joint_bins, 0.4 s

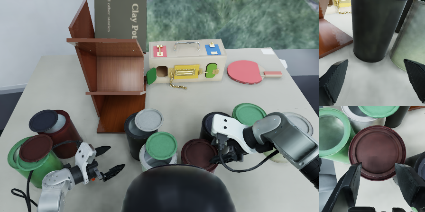R joints -84 -80 60 -7 57 41 59, 289 -108 165, 12 63 -77, 98 -20 -2, 48. L joints -16 38 9 8 -26 16 -60, 320 170 74, 61 -75 -26, -75 -65 11, 81. Camera 7 7 674, 65 4 -76, 3 -100 -3

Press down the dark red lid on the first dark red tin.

121 144 128 128 132 143 117 18 128 128 128 128 128 128 128 255
